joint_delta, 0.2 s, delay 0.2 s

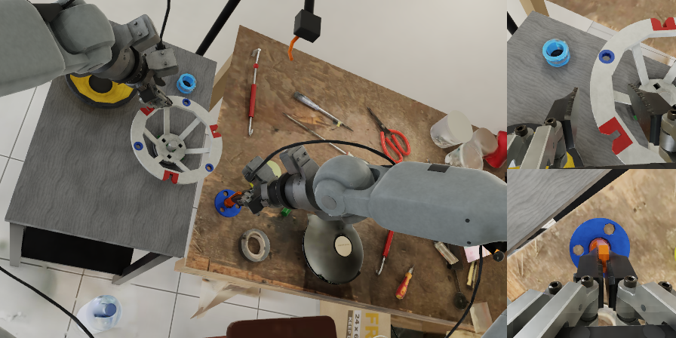R joints 62 66 -128 113 118 -19 3, 410 -109 76, 13 19 -97, 79 -61 -2, 6. L joints -26 -42 82 -87 -74 22 23, 577 89 110, 29 -57 -76, -87 -50 4, 41. Camera 82 235 926, 40 -37 -84, 11 -89 44

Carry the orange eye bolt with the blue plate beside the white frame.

R479513536447675493594494 L500500500500500500500501
